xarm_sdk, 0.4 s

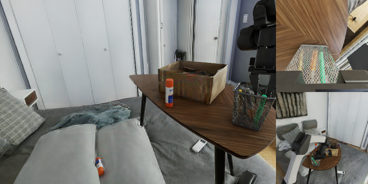R 321 26 87, -19 20 -96, -82 -58 5, 17. Camera 32 465 304, 88 -28 -39, -32 -94 -6
arm.set_servo_cartesian([320.6, 25.7, 87.0, 177.3, 15.9, -55.5])
arm.set_gripper_position(193)

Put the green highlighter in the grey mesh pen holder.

arm.set_servo_cartesian([315.7, 35.3, 154.8, 186.0, 10.1, -53.1])
arm.set_gripper_position(241)
